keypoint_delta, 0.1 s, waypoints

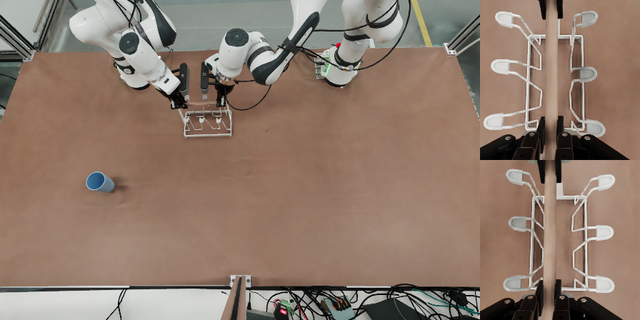R -259 882 584, 25 97 2, 4 1 -100, 16. L -109 879 588, -26 96 0, -2 0 100, 16. Camera 1057, -2 94 35, 100 2 0

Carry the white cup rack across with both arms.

R497506500502500482500499512 L497506497501500484501500515
